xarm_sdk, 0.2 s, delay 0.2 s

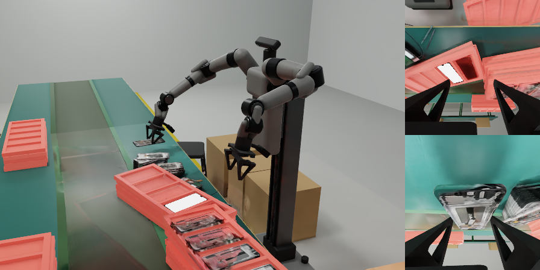R 483 -373 90, 42 3 -91, -11 99 -2, 76. L 368 467 249, 25 0 -97, 2 100 1, 89. Camera 929 1630 860, -33 -88 -34, -94 35 0
right.set_servo_cartesian([483.1, -372.9, 90.5, -178.9, 25.0, -173.4])
right.set_gripper_position(717)
left.set_servo_cartesian([368.3, 467.5, 249.1, 179.7, 14.6, 179.0])
left.set_gripper_position(840)

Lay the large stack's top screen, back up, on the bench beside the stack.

right.set_servo_cartesian([482.6, -363.8, 25.5, -179.8, 24.8, -172.5])
right.set_gripper_position(565)
left.set_servo_cartesian([368.2, 467.7, 249.1, 179.6, 14.6, 179.0])
